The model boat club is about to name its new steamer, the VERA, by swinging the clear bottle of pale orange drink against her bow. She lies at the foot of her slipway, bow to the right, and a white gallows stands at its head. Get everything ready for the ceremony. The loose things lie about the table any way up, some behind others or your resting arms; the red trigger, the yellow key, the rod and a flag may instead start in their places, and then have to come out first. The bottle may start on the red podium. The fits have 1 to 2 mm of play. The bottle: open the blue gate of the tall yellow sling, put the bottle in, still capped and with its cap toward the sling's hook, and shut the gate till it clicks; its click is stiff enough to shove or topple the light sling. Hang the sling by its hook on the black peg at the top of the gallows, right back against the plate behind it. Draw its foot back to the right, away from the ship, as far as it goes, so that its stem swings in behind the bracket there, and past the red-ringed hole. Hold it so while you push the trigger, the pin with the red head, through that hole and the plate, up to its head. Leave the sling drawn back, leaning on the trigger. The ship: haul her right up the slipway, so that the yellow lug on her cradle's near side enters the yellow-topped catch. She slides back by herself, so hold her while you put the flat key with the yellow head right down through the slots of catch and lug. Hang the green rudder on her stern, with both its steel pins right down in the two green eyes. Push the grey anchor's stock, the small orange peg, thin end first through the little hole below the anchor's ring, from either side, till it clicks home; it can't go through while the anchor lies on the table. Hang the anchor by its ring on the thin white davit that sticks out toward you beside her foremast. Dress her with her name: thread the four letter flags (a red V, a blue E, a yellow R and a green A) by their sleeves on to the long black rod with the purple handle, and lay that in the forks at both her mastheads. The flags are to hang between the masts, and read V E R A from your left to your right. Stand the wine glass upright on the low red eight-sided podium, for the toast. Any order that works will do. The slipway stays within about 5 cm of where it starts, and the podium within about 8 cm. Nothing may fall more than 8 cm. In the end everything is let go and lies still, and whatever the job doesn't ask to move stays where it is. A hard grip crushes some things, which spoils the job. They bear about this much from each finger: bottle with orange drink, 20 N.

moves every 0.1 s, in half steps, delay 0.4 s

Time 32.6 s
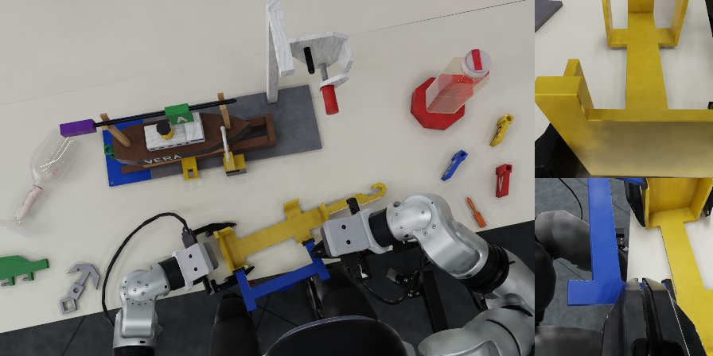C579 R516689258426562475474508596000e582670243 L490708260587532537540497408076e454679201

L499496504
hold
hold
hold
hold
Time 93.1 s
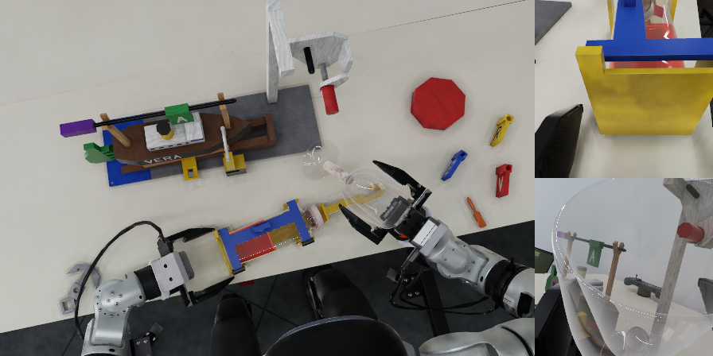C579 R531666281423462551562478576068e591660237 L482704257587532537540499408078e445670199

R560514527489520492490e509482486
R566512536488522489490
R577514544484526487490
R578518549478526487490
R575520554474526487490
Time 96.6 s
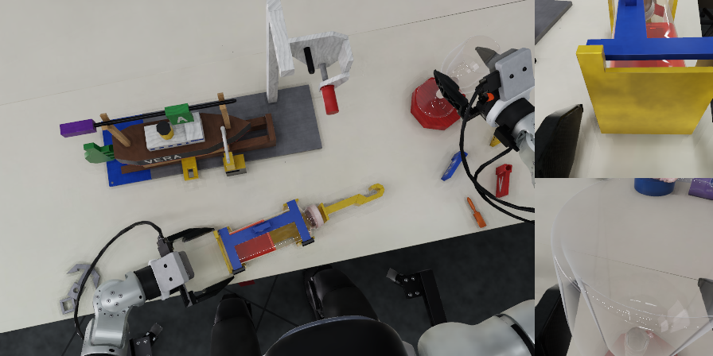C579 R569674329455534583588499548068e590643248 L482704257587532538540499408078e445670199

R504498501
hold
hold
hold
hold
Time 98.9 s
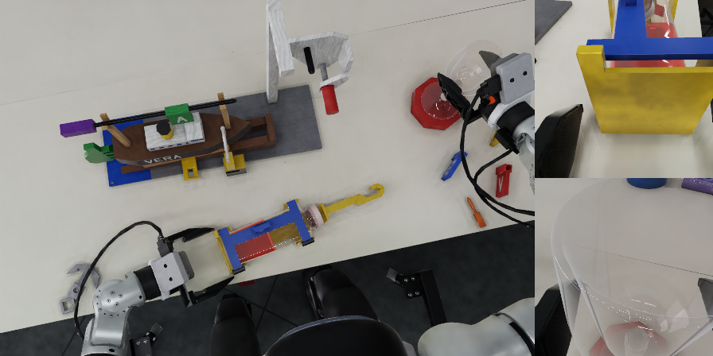C579 R572678329457535583588497547068e589645249 L482704257587532538540499408078e445670199

R500498500500500500514 L509504504
R500498500500500500514 L519508508
R500498500500500500511 L534516513
L544522513
L539520510
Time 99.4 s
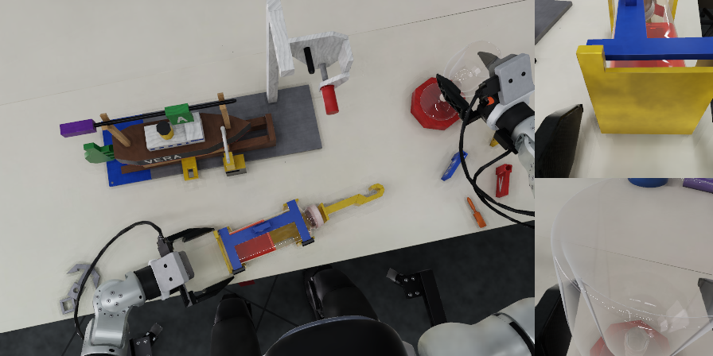C579 R571678329457535583588497547069e589645249 L482704258587532538540499408078e445670200

L530516504
R509496486 L518512502
R516490471 L514508501500502500500
R516484462 L509504498
R512480464 L505504497
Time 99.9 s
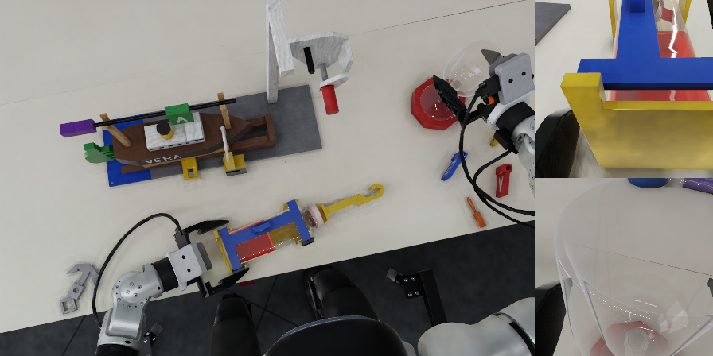C579 R571678329457535583588497547081e590645249 L488707261587532538541499409078e447673202

R505484476 L505502497
R498492491 L505504497500502500471
R498496500 L505504497500502500471
L502502498500502500480
L502502498500502500480
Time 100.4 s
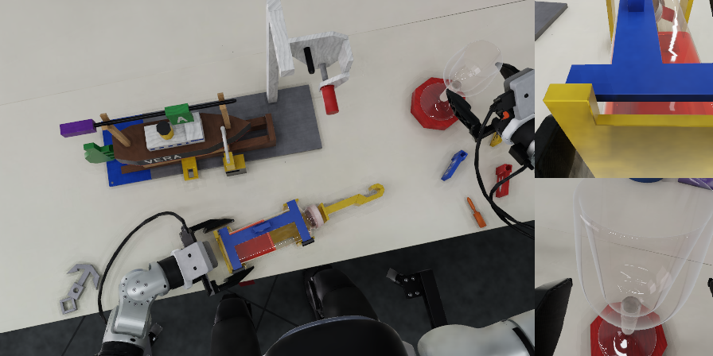C579 R576676323458536583588496547081e592640244 L490708261587532538541499409078e448674203

L502502498500502500480
hold
hold
hold
hold
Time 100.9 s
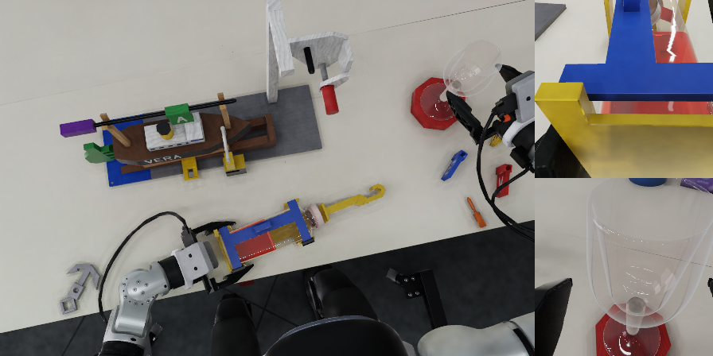C579 R575675322456535583588497547081e592639243 L490708261587532538540500408070e448674203

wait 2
L500490498
L500480498
L500472498
L500474502
L501472506
L500470508505498495490
L498468508505498495490
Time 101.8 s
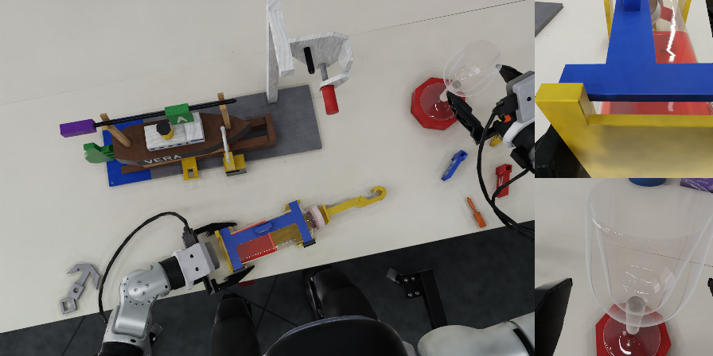C579 R575675322457535583588497547081e592639243 L490707261587534537539499408070e447673202

L498468510505498497490
L498466508505498497490
L500470508507498495490
L500474508507498495490
L500480510507498495490
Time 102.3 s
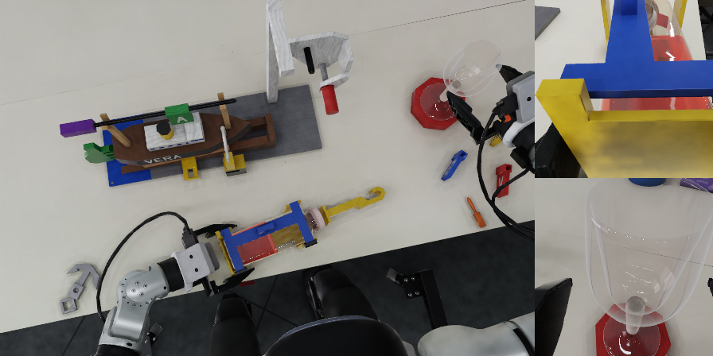C579 R575676322457535583588497547081e592639243 L490705260587534536539497408069e446672202

L500482508507500495490
L500482508507500495490
L500482508507498495490
L502482509507498497490
L501488504
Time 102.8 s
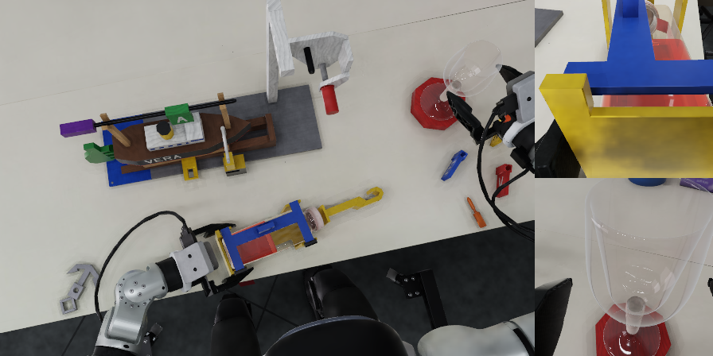C579 R575676322457535583588497547081e592639243 L490703260587535536539497408069e445670201

L502494502
hold
hold
hold
R497502487 L500498500502500500490
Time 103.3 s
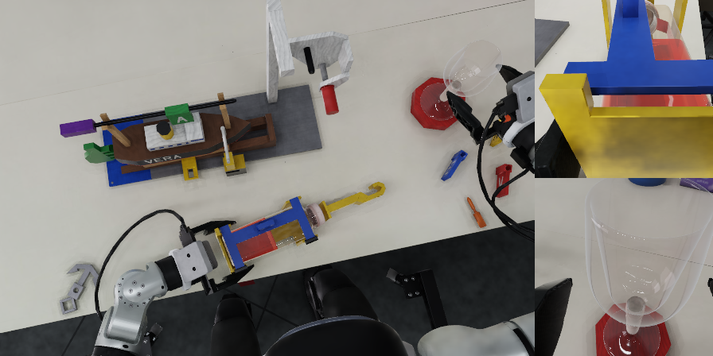C579 R575676322457535583588497547081e592639243 L490701261587532538540499408069e445670201

R493504474 L500498502506500501490
R483506454 L500496502511502504490
R478508440502498502500 L497496504517502508490
R471510431501498506500 L497496504522500511490
R467508430500500510500 L499492506528500512490
R465508432500500512500 L500488510536500516490
R467510432499502514500 L500484512540502516490
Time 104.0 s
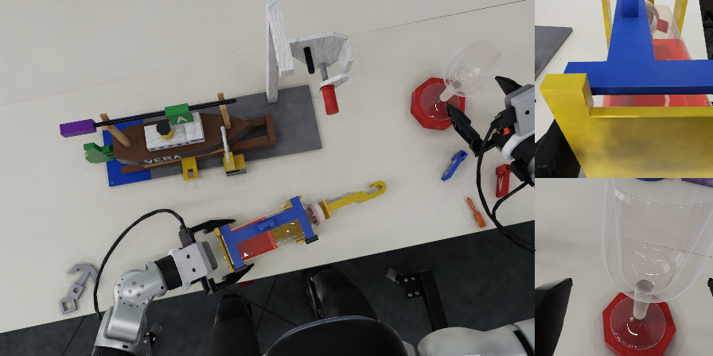C579 R575677316457536583588497547081e593636241 L490700261587532538539503408069e445670201

R468510438499504516500 L500484512540500516490
R465508442497502516500 L500484512540498516490
R462508445496502518500 L501484515540496516490
R463510450494504517500 L503482515541496517490
R463510453494504521500 L503482515540496516490
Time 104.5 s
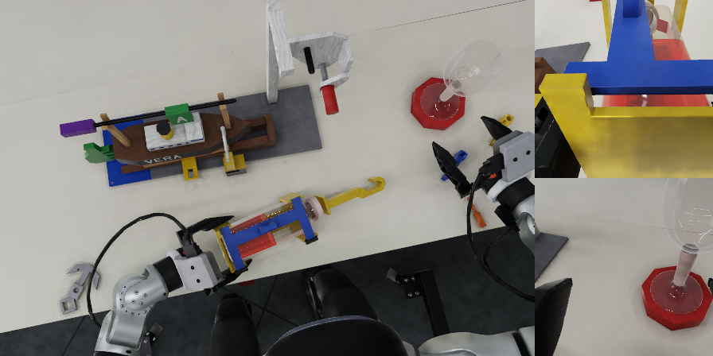C579 R569679302456532584589503545081e592629238 L490698263584531545537528412069e446671199

R460510457493504523500 L503482515540496516490
R459510461493504525500 L505482517540494516490
R457508462492504527500 L505482517540492514490
R454506466492506529500 L507484518540490514490
R451504470492506531500 L509482518540488514490
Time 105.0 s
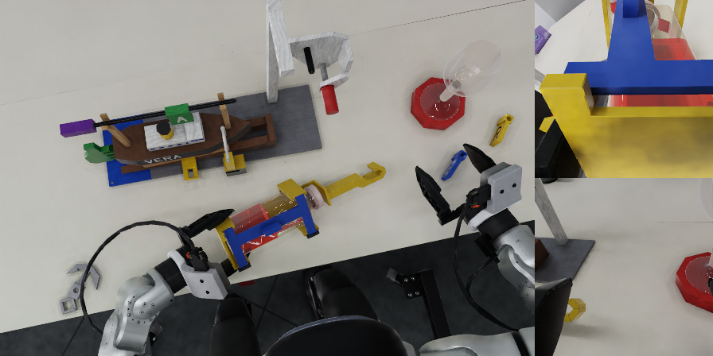C579 R562679293455527585590515542081e593630237 L490695267579526555533557425069e448673198

R448504473491506535500 L510482520540486512490
R448504477490506537500 L512484521538486512490
R444502482490506539500 L514486521539484510490
R442498486490506541500 L518486522537482510490
R439496489489506543500 L520486522538480506490
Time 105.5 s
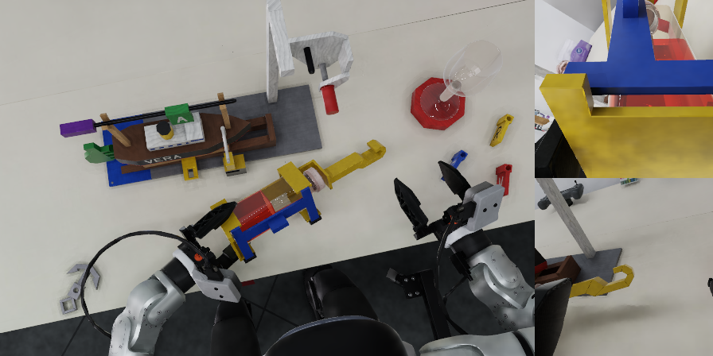C579 R553680288456520587586535536081e594638236 L491692271573517566530579447069e452676197

R440494494491508543500 L521488525536480505490
R441492498491508543500 L526494524533478501490
R441490500493506543500 L530498524531478500490
R445490501493506542500 L530498524527478495490
R453492502495504536500 L530498521523484497490
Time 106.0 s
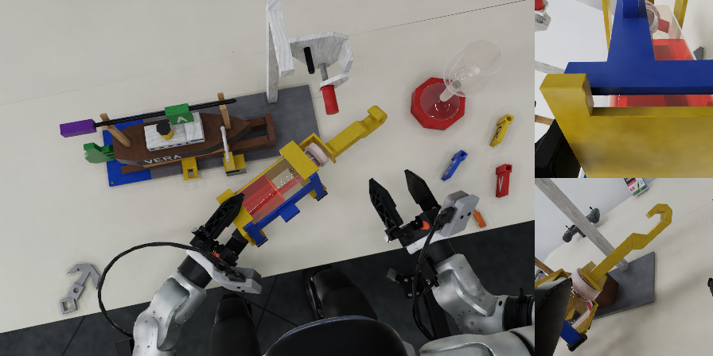C579 R543680287458512590574562526081e594652234 L493688277563501578529593475069e460682197

R463492503494504527500 L527498516519486496490
R476494497497500516500e484528490 L523496509513492497490
R478496496497500514500e486524491 L521496506511494494490
R478494498499498514500 L523494507511496494490
R474492499498498518500 L525492509512494492490
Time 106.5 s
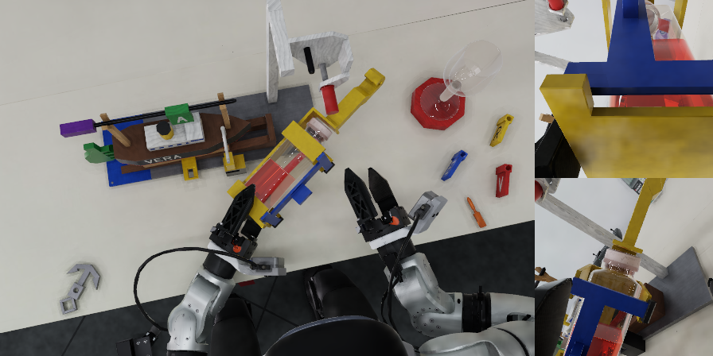C579 R532679289463504593553583518081e588667234 L497688283549485586531595498069e470686199

R476494497496500518500 L525494507511496494490
R476492497498500518500 L525492507511496494490
R478492499499500516500 L525492507511496494490
R482492496500498510500 L522492502509498494490
R487492493501498506500 L518492500507500495490
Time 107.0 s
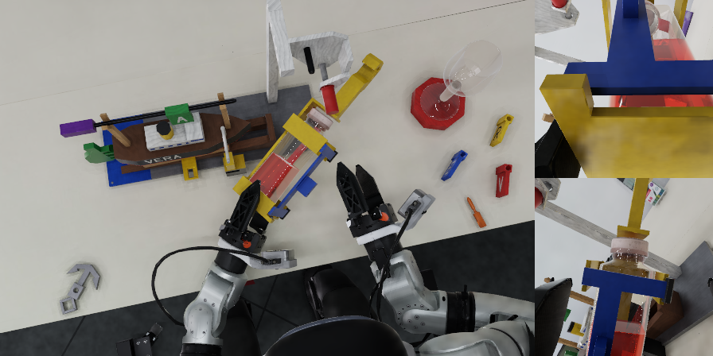C579 R529679290466502594544588514081e584672234 L499689285543479588533594506069e474687201

R489494492 L517490497507502497490
R489492492 L519488498507502497490
R490490490501496504500 L519488498507502497490
R490490490501496504500 L517488497505502497490
R489492492501496504500 L513490499
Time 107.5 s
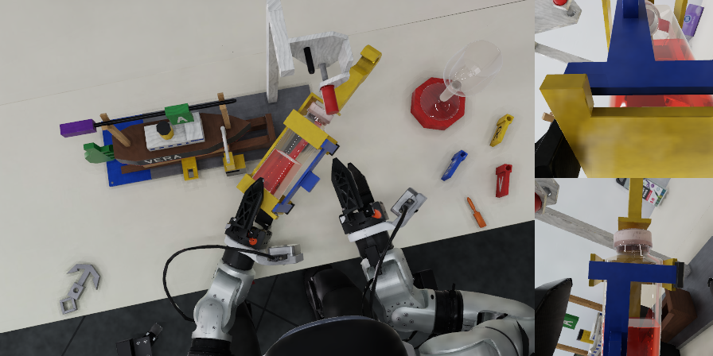C579 R527679291468501595539591512081e581675234 L500689286540475588534593511069e476688202

R493496494 L508492500
R495498497 L504496499
R496498497
hold
hold
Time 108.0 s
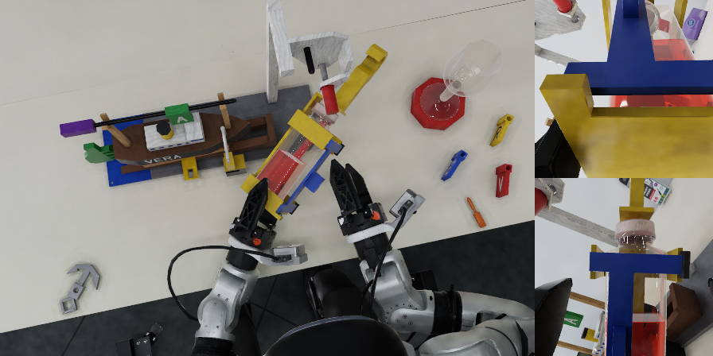C579 R526678291467500594537592513081e580676234 L502688286540473588535593512069e477688202

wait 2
R496502509498498502500
R492504519
R487504532
R490506539
R493506533496502499500
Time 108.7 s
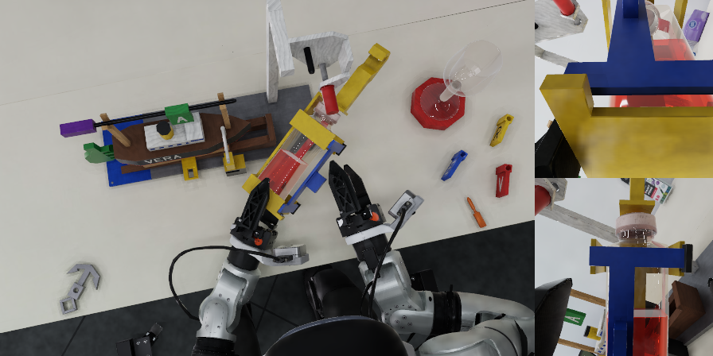C579 R525678290467500594537592513081e580676234 L503688286540472587536593513069e477688202

R496506528
R497504526
R497504524
R498502522
R499502516
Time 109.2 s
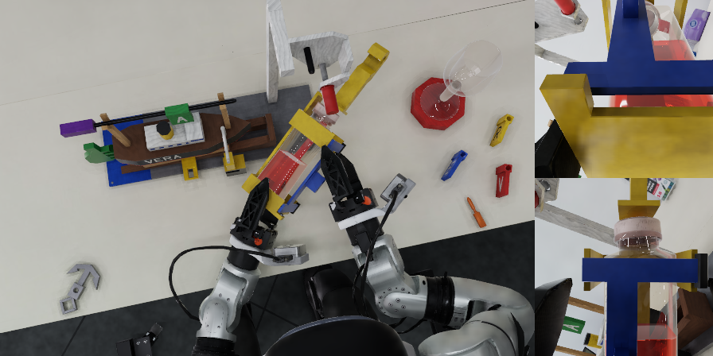C579 R522678296465500594535593513081e578676239 L502688286540472587536593513069e477688202

R499500516
R500500518
R501498516
R501500515
R501498513
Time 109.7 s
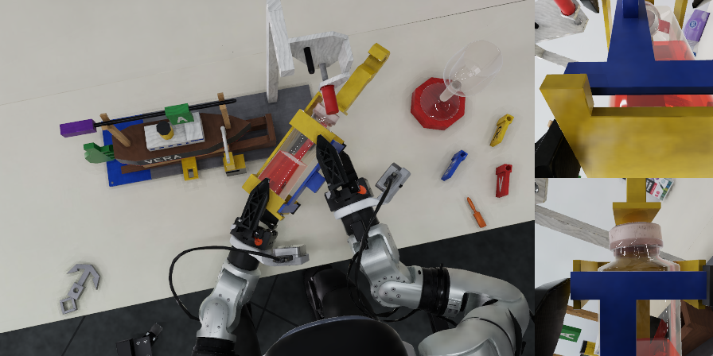C579 R521678299465502594536593511081e576677241 L503688286540472587536592513069e477688202

R502498511
R503498507
R503496507502502500473
R503496507502502500473
R503498507502502500480
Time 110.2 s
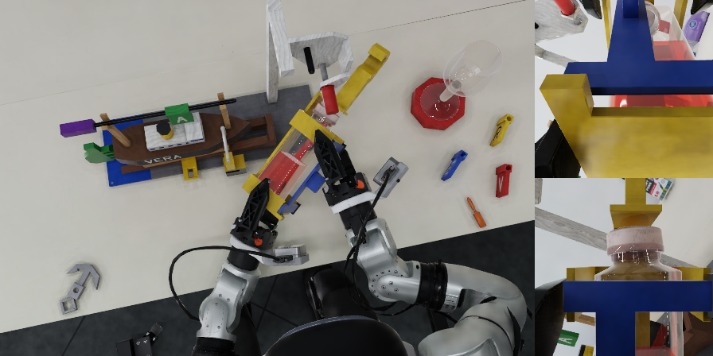C579 R521679301465502594536593511081e576677242 L503688286540472587536593513069e477688202

R503498505502502500480
R505498505502502500480
R505496503
R505496503
R505496503
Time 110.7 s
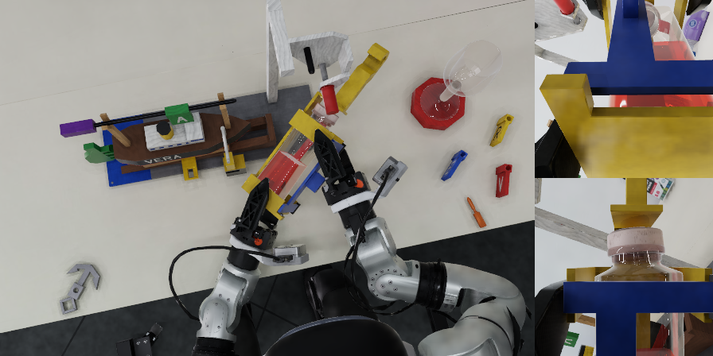C579 R520679302465502594536593511074e575677242 L502688286540473588536593513069e477688202

R505496503
R504496503
R504498503
R504498503
R504498503
R504498503
R504498503
R504498503 L500500500500502500514
R504498503 L500500500500502500513
L498502502500500502510
R496494497 L496506501
R496494497 L498508502
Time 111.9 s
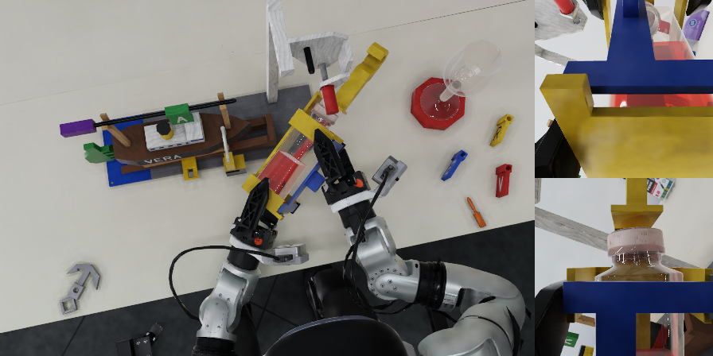C579 R520679302465502594536593512074e575677242 L503688286540472587536592513070e477688203

R496494497 L498506502
R496494497 L491512486
R496496497 L484516470
R496496497 L482514458
L484510458
R508494502507502495490 L489504473500500498463
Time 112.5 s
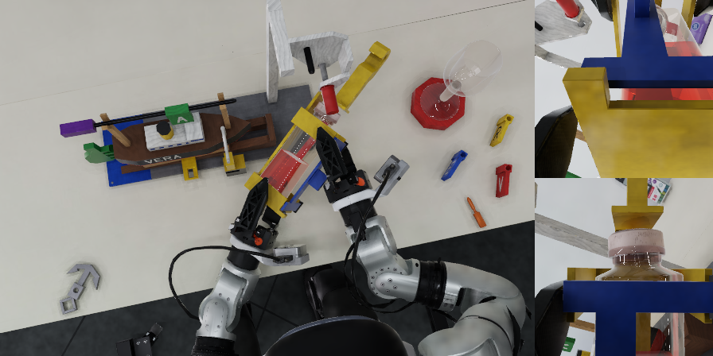C579 R521679302467502594536593511074e575677242 L503687286540471587536592514082e476688202

R517490506512506492490 L496502489500498498463
R533486509519512486490 L498500498500498498476
R546482514529518479490 L498502498498498500476
R554482513532520472490 L494504499498498500476
R560484514533522470490 L488506500
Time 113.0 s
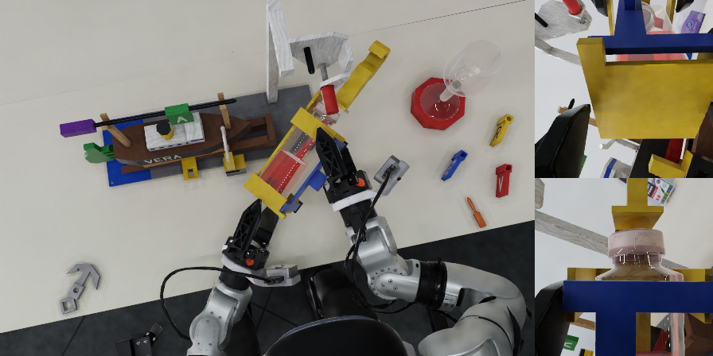C579 R521678302466500594536592513074e576676242 L500690279541472587535593513069e474686196

R559488510528522473490 L492506500498498500482
R539484500528516475490 L500504498
R541484500528516473490
R500500500500500500490 L500500500
R500500500500500500490 L500500500
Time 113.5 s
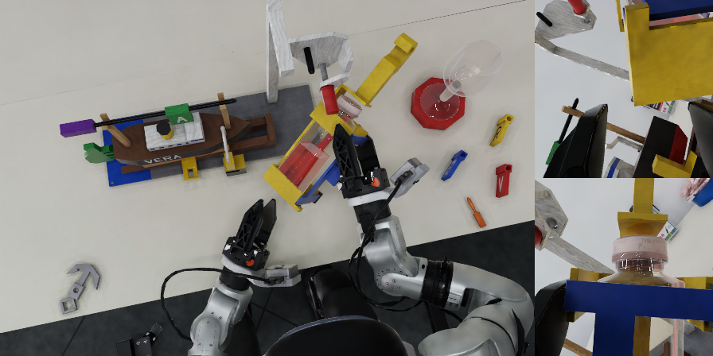C579 R529674304475486596552582525075e577675241 L499689279540471587536592514046e474686196

hold
R506502499
R508506502
R508506502
R507506504
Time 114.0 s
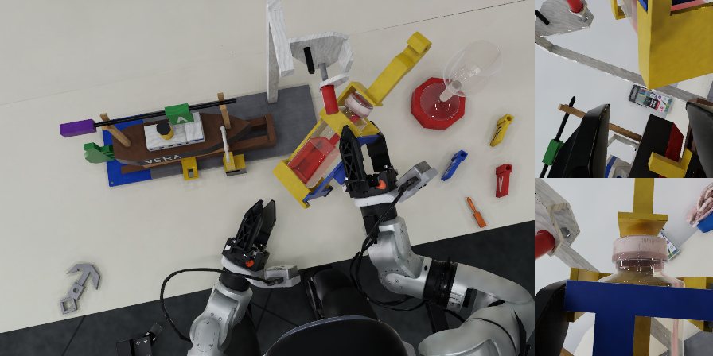C579 R532672303477478595559575532075e578675241 L499690278540472587536592513045e474686196

R528502502506508491490
R541500500511510484490
R545494501516512481490
R533490501515508487490
R527490499521510480490
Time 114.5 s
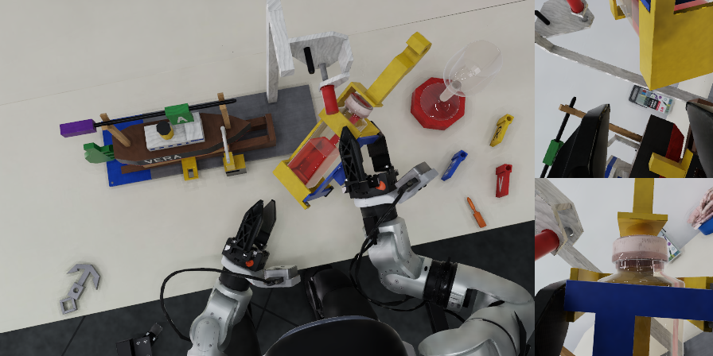C579 R532672303477477595560573532075e579675240 L499690278540472587536592513045e474686196

R523490497524512474490
R519492498519510477490
R516494499519510477490
R518494500522510474490
R518496500519510477490
